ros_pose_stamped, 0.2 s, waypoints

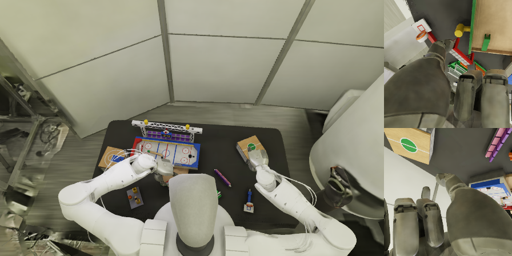R 466 -282 217, 50 -5 -86, -86 8 -50, 21, tips -48 -75 196, -44 -102 195, -28 -73 99, -8 -77 94, 10 -84 84. L 338 144 112, -13 -11 -99, 60 -80 1, 43, tips -53 67 196, -52 121 195, -28 77 99, -7 79 94, 11 85 83. Camera -85 15 1320, 54 2 -84, 7 -100 2
right_pose: {position: {x: 0.4660, y: -0.2822, z: 0.2167}, orientation: {x: -0.649, y: 0.715, z: -0.194, w: 0.173}}
right_gripper: {position: 0.0210}
right_thumb: {thumb_x: -0.0479, thumb_y: -0.0755, thumb_z: 0.1957}
right_index: {index_x: -0.0442, index_y: -0.1023, index_z: 0.1952}
right_middle: {middle_x: -0.0283, middle_y: -0.0732, middle_z: 0.0993}
right_ring: {ring_x: -0.0082, ring_y: -0.0771, ring_z: 0.0941}
right_little: {little_x: 0.0102, little_y: -0.0845, little_z: 0.0841}
left_pose: {position: {x: 0.3378, y: 0.1445, z: 0.1120}, orientation: {x: 0.946, y: 0.312, z: -0.080, w: 0.030}}
left_gripper: {position: 0.0429}
left_thumb: {thumb_x: -0.0531, thumb_y: 0.0673, thumb_z: 0.1959}
left_index: {index_x: -0.0521, index_y: 0.1214, index_z: 0.1950}
left_middle: {middle_x: -0.0282, middle_y: 0.0767, middle_z: 0.0991}
left_ring: {ring_x: -0.0074, ring_y: 0.0791, ring_z: 0.0940}
left_little: {little_x: 0.0112, little_y: 0.0854, little_z: 0.0834}

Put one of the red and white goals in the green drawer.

right_pose: {position: {x: 0.4663, y: -0.2832, z: 0.2168}, orientation: {x: -0.648, y: 0.716, z: -0.194, w: 0.173}}
right_gripper: {position: 0.0228}
right_thumb: {thumb_x: -0.0476, thumb_y: -0.0763, thumb_z: 0.1953}
right_index: {index_x: -0.0438, index_y: -0.1014, index_z: 0.1948}
right_ring: {ring_x: -0.0083, ring_y: -0.0771, ring_z: 0.0941}
left_pose: {position: {x: 0.3677, y: 0.1464, z: 0.0820}, orientation: {x: 0.946, y: 0.311, z: -0.080, w: 0.030}}
left_gripper: {position: 0.0000}
left_ring: {ring_x: -0.0075, ring_y: 0.0792, ring_z: 0.0939}
